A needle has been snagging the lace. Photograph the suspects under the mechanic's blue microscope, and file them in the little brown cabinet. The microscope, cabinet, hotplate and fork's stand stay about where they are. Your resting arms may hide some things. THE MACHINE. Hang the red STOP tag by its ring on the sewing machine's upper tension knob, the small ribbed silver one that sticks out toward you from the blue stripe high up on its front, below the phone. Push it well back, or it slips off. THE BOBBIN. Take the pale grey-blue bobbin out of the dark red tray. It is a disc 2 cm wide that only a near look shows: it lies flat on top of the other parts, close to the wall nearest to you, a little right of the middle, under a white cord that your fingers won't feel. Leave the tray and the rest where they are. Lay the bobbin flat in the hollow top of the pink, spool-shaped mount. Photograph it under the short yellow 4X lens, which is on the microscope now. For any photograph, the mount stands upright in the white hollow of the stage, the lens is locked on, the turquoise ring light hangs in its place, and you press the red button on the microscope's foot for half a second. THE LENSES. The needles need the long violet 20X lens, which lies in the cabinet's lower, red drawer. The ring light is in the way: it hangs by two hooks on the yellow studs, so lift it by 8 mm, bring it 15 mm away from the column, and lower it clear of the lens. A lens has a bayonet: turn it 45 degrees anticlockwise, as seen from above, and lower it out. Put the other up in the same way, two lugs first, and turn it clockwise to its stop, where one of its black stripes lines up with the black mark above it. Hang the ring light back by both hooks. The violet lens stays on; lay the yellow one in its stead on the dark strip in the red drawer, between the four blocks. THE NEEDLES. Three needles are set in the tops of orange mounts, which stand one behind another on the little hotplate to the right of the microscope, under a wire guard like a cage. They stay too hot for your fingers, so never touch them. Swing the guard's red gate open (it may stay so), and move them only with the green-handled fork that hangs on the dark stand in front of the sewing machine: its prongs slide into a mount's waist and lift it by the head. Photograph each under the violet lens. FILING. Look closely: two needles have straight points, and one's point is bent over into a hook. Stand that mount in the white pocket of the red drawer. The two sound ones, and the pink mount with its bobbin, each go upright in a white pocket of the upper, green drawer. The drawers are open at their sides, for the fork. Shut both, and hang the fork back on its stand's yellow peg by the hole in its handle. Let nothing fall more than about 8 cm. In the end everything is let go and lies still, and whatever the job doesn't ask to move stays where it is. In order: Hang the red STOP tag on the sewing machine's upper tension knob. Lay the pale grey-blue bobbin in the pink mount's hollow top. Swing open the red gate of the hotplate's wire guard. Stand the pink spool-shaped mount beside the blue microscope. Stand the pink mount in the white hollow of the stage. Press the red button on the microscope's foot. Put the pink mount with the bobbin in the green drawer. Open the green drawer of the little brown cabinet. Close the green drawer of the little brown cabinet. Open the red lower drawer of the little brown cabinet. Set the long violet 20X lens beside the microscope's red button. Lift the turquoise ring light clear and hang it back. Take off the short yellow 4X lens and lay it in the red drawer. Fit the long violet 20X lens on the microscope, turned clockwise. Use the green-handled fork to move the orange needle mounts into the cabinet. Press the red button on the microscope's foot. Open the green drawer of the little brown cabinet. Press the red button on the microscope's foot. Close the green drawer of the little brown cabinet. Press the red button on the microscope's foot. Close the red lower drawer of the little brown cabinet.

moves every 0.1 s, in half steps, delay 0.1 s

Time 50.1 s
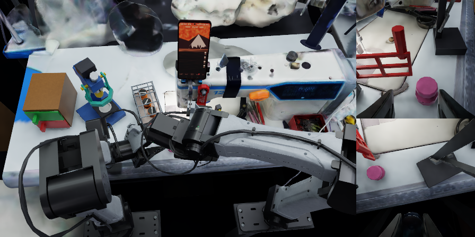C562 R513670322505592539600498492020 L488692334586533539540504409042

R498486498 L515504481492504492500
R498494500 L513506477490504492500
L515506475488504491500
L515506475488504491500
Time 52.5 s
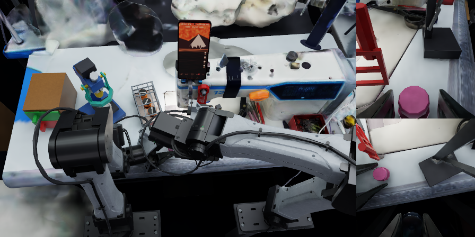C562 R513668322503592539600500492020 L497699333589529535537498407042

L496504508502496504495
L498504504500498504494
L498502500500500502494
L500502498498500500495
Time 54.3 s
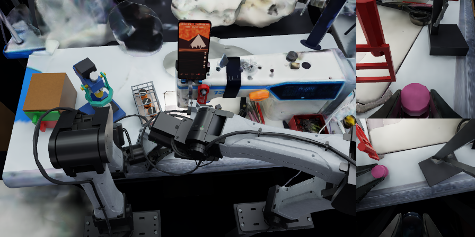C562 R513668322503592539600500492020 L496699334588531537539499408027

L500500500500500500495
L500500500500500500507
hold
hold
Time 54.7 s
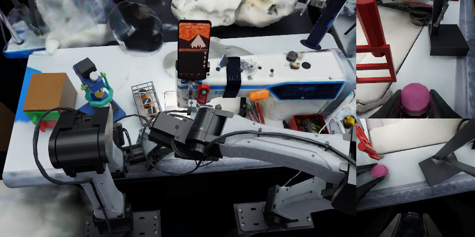C562 R513668322503592539600500492020 L496699334588531537539500408026

hold
L493492482492502498500
L486486463482506495500
L478476459480504497500
L472472459478502499500
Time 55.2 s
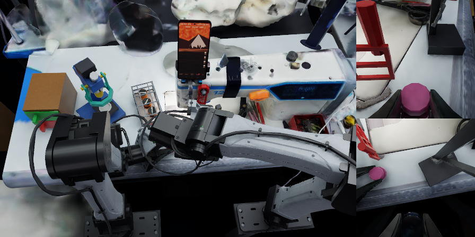C562 R513668322503592539600500492020 L494698333587532537539499408026

L474480453470500509500
L472486455463498516500
L466502458454490534500
L456520462444482549500
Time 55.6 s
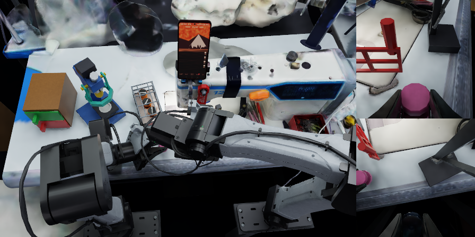C562 R513668322503592539600500492020 L489692331584541536541496409026

L444526459435476567500
L430526461428470579500
L426518460426468585500
L422514458426464587500
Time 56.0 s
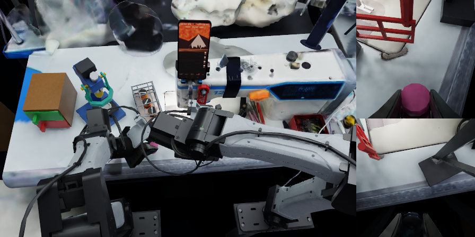C562 R513668322503592539600500492020 L481692331558576530554493416026

L422508456428462587500
L420502456432462587500
L426498462436464583500
L431494469440466579500
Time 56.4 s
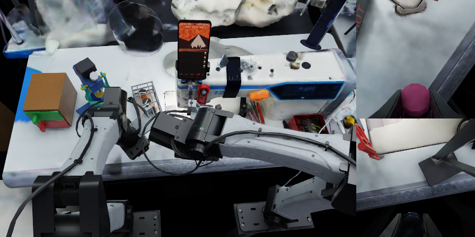C562 R513668322503592539600500492020 L475691330525596514565494424026

L449506480451474566500
L463518486459480552500
L473532485472486535500
L479536487483490523500
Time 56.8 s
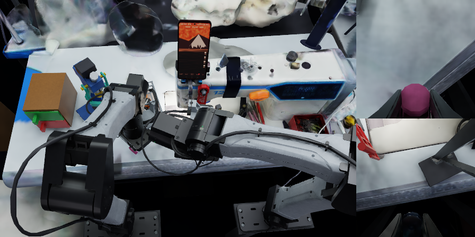C562 R513668322503592539600500492020 L471693331497600494573498431026

L482522489491492516500
L486512489494494510500
L489508485494496508500
L491508484492498508500
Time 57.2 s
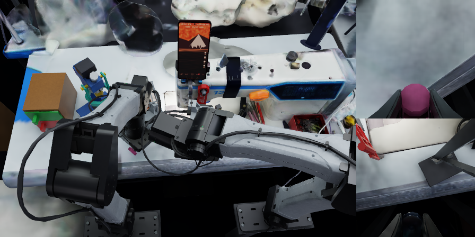C562 R513668322503592539600500492020 L470696332492599491575500434026

L491508482492498508500
L491506482492498508500
L491506482492498506500
L493504486492498504500
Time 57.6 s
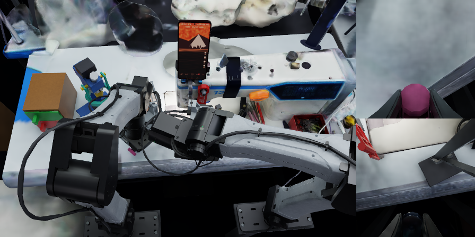C562 R513668322503592539600500492020 L469697331491599491575501434026

L496502490494500502500
L498500494
hold
hold
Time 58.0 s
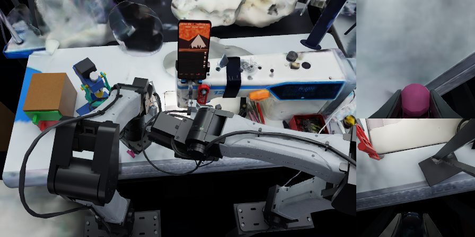C562 R513668322503592539600500492020 L469697329489599488575500434026

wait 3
L502508506
L502516510504500500500
L500524506502500500500
L500528500500500500500
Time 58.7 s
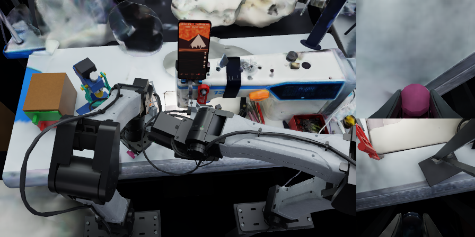C562 R513668322503592539600500492020 L469698329489599487575500434026

L500520500
L500512504
L500506506
L500504506
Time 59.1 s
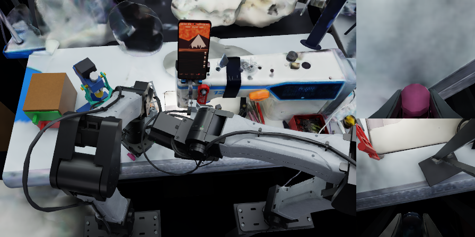C562 R513668322503592539600500492020 L469701329489598486575499434026

L500504504
L500504504
L500504504502500500514
hold
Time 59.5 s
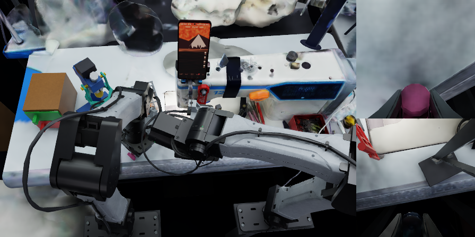C562 R513668322503592539600500492020 L469701329489598486575499434029

L500502502502500500496
L500502500500500500494
L500500498500500500494
hold
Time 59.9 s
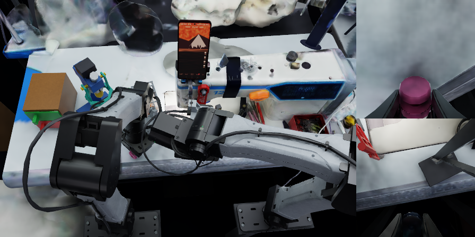C562 R513668322503592539600500492020 L469701329489599487575500434031

hold
hold
hold
hold
L500500500500500500515
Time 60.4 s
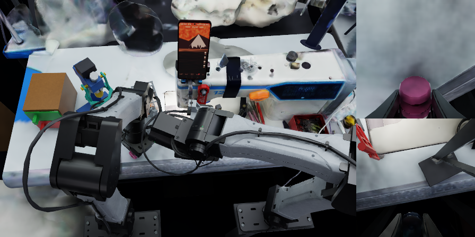C562 R513668322503592539600500492020 L469701329489599487575500434030

L500500500500500500515
L500500500500500500509
hold
hold
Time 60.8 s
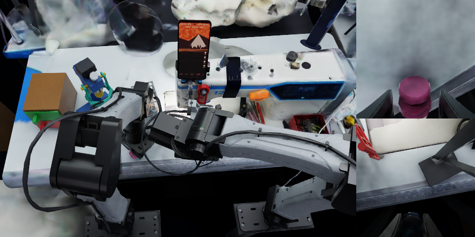C562 R513668322503592539600500492020 L469701329489599487575500434044

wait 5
L502480490496500498506
L503462482494502494506
L512440501511504481500
L523420527534506466500
L526428543561510447500
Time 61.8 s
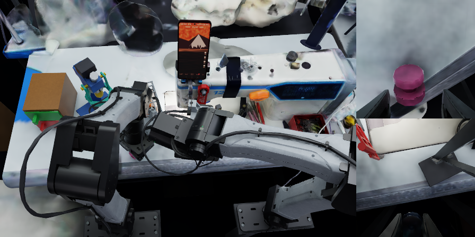C562 R513668322503592539600500492020 L469696328494599490575498434049

L528446545577514436500
L525466525581518430500
L527470517583522430500
L525464521591524430500
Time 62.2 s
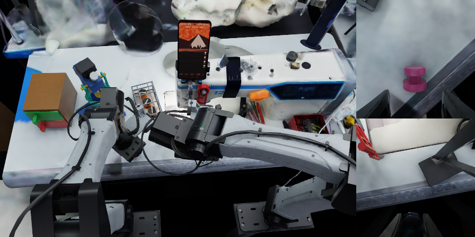C562 R513668322503592539600500492020 L468691327522594524576498435049

L523456523597526435500
L511456525601522443500
L501454524602520451500
L495476520586514462500
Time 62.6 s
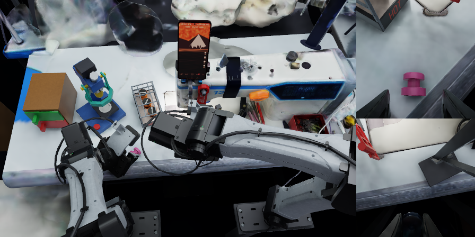C562 R513668322503592539600500492020 L465691325546569557578499438049

L491496516571508471500
L502508508547506476500
L508506504533504478500
L503488512530506491500
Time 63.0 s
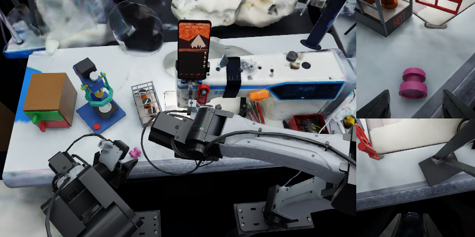C562 R513668322503592539600500492020 L465697324555551567579495439049

L499480514526506495500
L499476514524504499500
L499478512518502499500
L500478510516502499500
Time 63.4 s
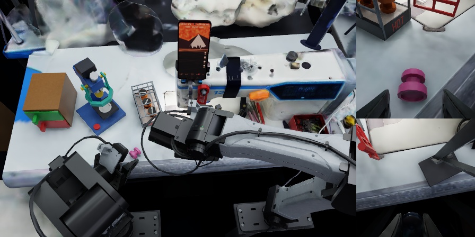C562 R513668322503592539600500492020 L465697324557546568578497437049

L500480508514502497500
L500482508512502499500
L500486506508500498500
L500492504
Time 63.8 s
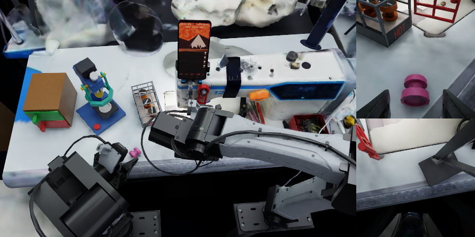C562 R513668322503592539600500492020 L465696325558542570578500437049

L500496502
hold
hold
hold
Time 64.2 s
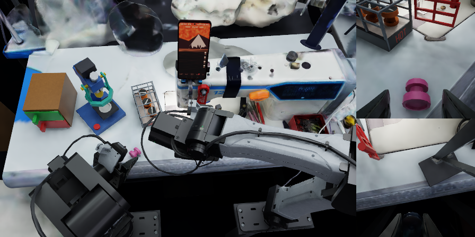C562 R513668322503592539600500492020 L465695325558540571577501437049

L500506508506504502500
L499512514512506505500
L499522514512506503500
L504526510510506500500
L508530502504506494500
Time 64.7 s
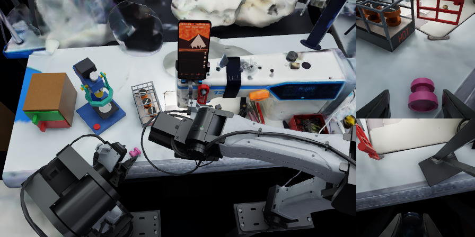C562 R513668322503592539600500492020 L464697327559538572577503436049

L514530497498506492500
L512520497498504494500
L508508498
L506502498
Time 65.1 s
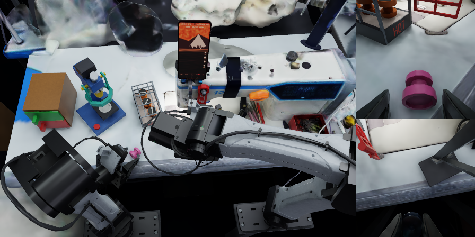C562 R513668322503592539600500492020 L465701327561536571576500435049

L508504496
L508504496
L510504494
L508504494498502498495
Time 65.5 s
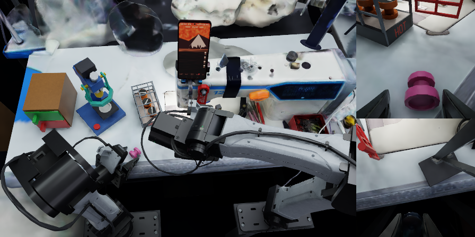C562 R513668322503592539600500492020 L465701327561536571576501435049

L506502496498502498495
L502502498498500498494
L502500500500500500494
L500500500500500500494
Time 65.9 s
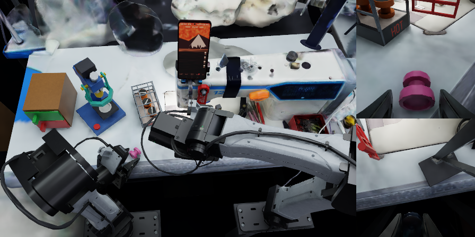C562 R513668322503592539600500492020 L466701327561536570575500434043

L500500500500500500494
hold
hold
hold
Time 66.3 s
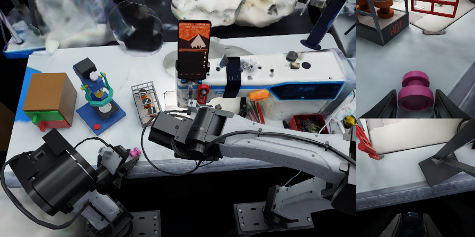C562 R513668322503592539600500492020 L466701327561536570575500434036

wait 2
L500500500500500500495
L500500500500500500495
L500500500500500500495
hold
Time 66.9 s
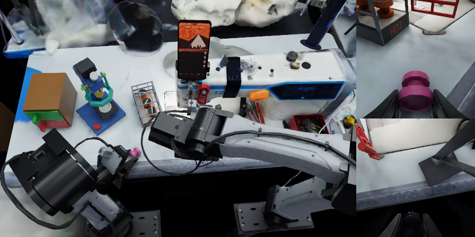C562 R513668322503592539600500492020 L466701327561536570575500434031

hold
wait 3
L500500500500500500495
L500500500500500500495
L500500500500500500495
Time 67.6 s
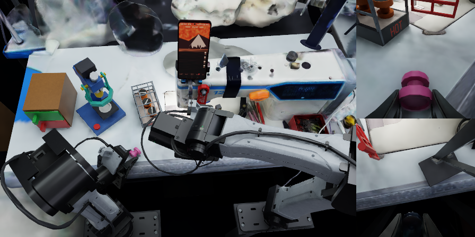C562 R513668322503592539600500492020 L466701327561536570575500434030

L500500500500500500507
hold
hold
hold
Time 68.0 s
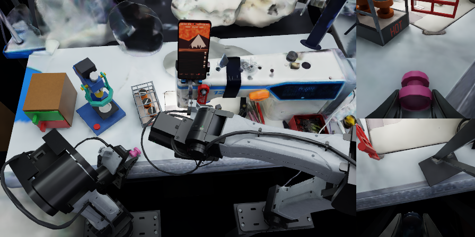C562 R513668322503592539600500492020 L466701327561536570575500434030

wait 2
L505496486474498497500
L511492471450494496500
L500480468437496519500
L490478465428496539500
L473490473425502560500
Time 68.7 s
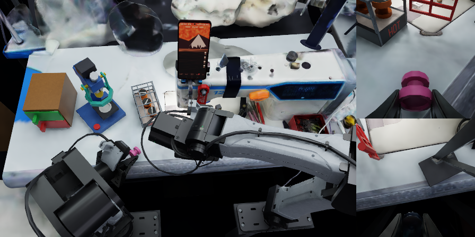C562 R513668322503592539600500492020 L466696326559548565575497434030

L461504476422504576500
L455514478422506584500
L447510479427508593500
L443500483431510595500
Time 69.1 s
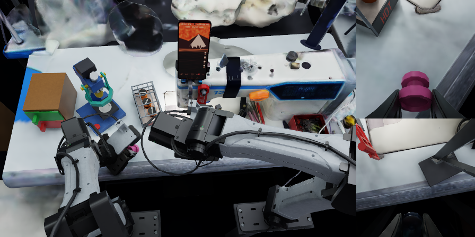C562 R513668322503592539600500492020 L466692327542581540566502425030

L440492489435512597500
L448486498442516591500
L458480504448520588500
L471496511459518572500
